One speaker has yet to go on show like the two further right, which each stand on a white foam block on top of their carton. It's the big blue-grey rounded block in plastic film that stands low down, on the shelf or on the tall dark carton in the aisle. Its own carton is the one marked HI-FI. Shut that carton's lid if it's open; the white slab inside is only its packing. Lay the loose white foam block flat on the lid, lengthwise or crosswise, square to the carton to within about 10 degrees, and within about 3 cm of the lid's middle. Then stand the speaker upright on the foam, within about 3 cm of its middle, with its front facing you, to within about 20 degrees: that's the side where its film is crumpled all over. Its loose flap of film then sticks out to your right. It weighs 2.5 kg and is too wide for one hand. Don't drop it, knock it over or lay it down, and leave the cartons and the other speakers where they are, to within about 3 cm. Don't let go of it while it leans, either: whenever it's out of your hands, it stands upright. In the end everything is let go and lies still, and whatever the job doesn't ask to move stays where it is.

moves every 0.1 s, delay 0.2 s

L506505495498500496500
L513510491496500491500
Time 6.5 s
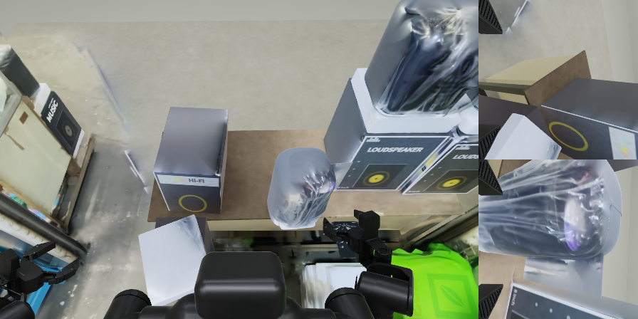C558 R582745348478559578596502526108e575731223 L357749319538559571588498453108e396723221

L521516486493499486500
L524518483492499484500e501492486
L526519481492500483500e499489484
L524522479490500483500
L525522480490500483500
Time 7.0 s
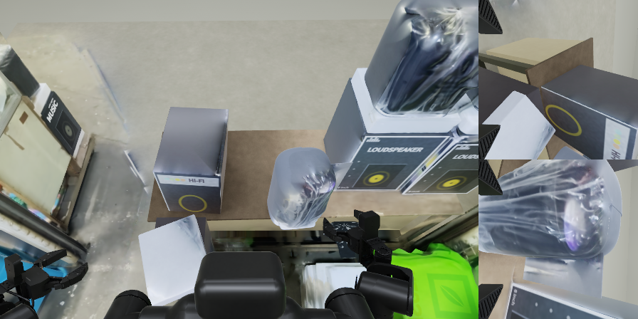C558 R582745348478559578596502526108e575731223 L365755314550556566586476455108e397722217

L526520481491499483500
L526520481491499483500e500492490
L526520481491499483500e497490490
L524522479490500483500
L525522480491499482500
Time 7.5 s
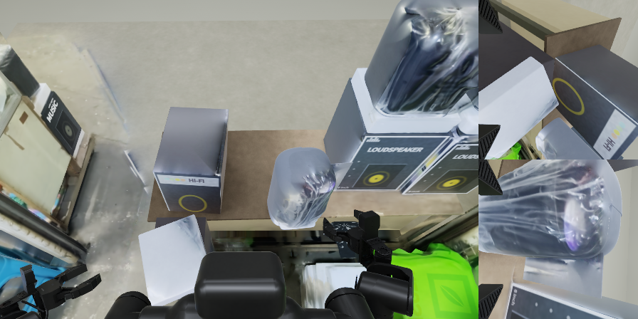C558 R582745348478559578596502526108e575731223 L378764304565548559574445462108e398719213

L525520481491499483500
L526520481491499483500e496494497
L525519482492499482500e493493498
L524522478490500483500
L525521479490500483500
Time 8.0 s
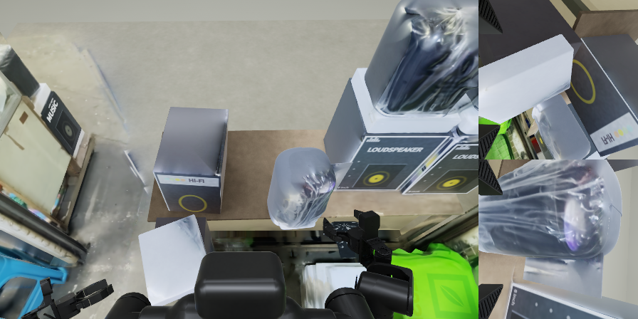C558 R582745348478559578596502526108e575731223 L391774295578533554553420473108e398718211

L525520482491499483500
L525519483492499482500e495502507
L524518484492499483500e493501508
L515515486493501491500
L513511490495500492500
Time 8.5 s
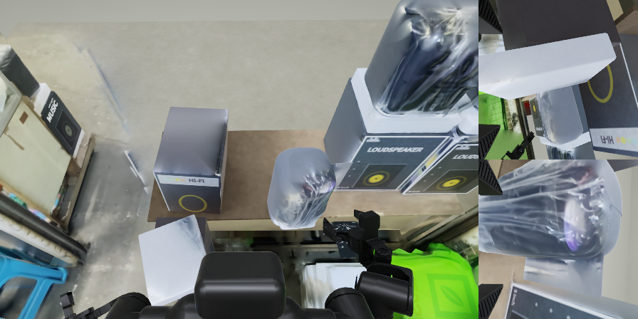C558 R582745348478559578596502526108e575731223 L403783286585515551525404487108e397719214

L512509492496500491500
L513510491496500491500e495501508
L511508493496499493500e493499507
L506507493497500497500
L506506494498500497500
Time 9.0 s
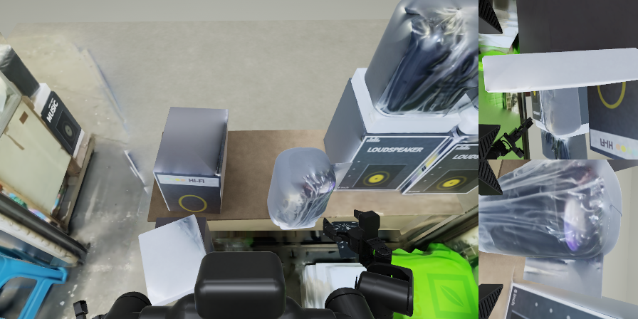C558 R582745348478559578596502526108e575731223 L410788282586506551510401494108e396720217

L505504496498500496500
L505504497498500496500e494499506
L505504497498500497500e492497506
L505505495498501498500
L504504495498501498500
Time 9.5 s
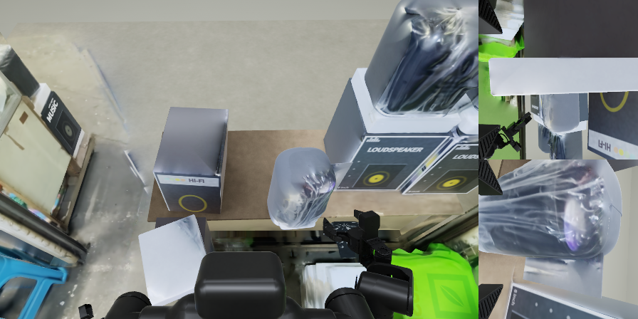C558 R582745348478559578596502526108e575731223 L412790280586502551504400497108e394720219

L503503497499500497500
L503502498
L502502499e496498503
Le495497502
L501502497
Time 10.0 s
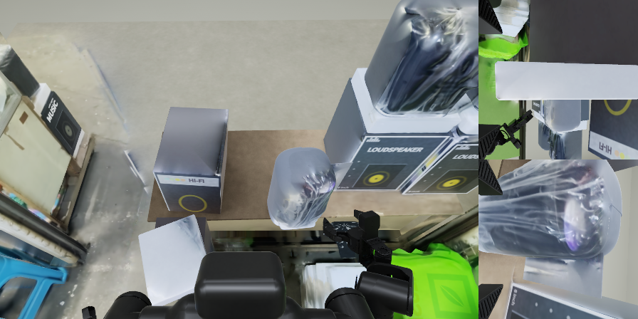C558 R582745348478559578596502526108e575731223 L414791278586500551500400499108e394721220

L501501498
hold
hold
hold
hold
